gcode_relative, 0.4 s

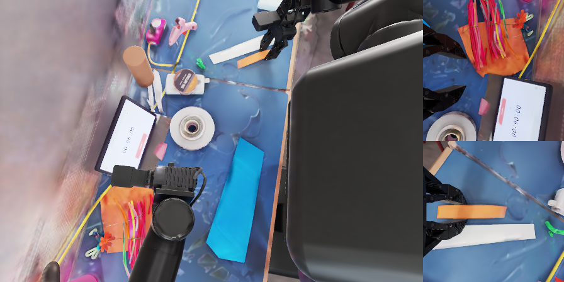R 104 -559 17, 20 13 -97, 53 -85 0, 33. L 330 -2 115, 20 1 -98, 10 -99 1, 59. Camera 187 43 925, 5 -25 -97, -98 -20 0

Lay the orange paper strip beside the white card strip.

T1 G91 G1 X0.5 Y0.4 Z35.6 A-0.2 B-0.2 C0.1 S47.3
T2 G91 G1 X0.0 Y0.0 Z0.0 A0.0 B0.0 C0.0 S59.7
